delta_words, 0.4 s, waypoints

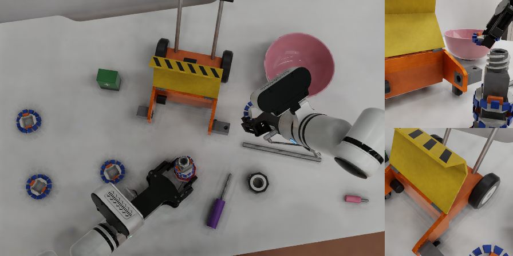R 133 877 260, -29 87 39, 81 0 59, 51. L -23 959 153, 66 39 64, 70 -1 -72, 47. Camera 975, 0 97 25, 100 0 0

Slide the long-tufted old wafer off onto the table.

R right 10 down 40 away 10 cw 2 close 41 L away 1 tipaway 0 close 45
